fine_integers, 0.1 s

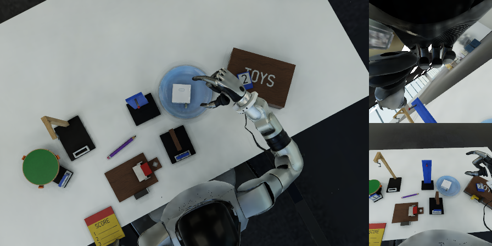R 310 -128 247, 21 94 -26, -88 6 -48, 67, tips -12 -52 139, -14 -135 134, 5 -76 88, 19 -80 86, 30 -85 75. L -2 287 0, 89 -46 0, -1 -1 -100, 39, tips -5 70 136, -5 123 135, 7 79 84, 22 81 85, 36 82 77. Camera 183 -22 1339, 6 -3 -100, -40 -92 0
30958,-12751,24724,-15121,11146,5841,6730,-1243,-5182,13931,-1428,-13482,13444,509,-7595,8756,1925,-7965,8560,3034,-8485,7515,-162,28672,24,-9541,15507,-15543,3950,-453,7009,13646,-542,12341,13486,668,7868,8445,2157,8105,8463,3561,8185,7700

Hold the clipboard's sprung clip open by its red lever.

30952,-12740,24703,-15102,11159,5862,6987,-1228,-5222,13931,-1420,-13464,13448,512,-7594,8767,1925,-7965,8560,3033,-8486,7507,1546,28023,190,-9411,15434,-15545,2842,-324,7359,13555,-448,11883,13446,668,7868,8447,2157,8105,8462,3561,8186,7695
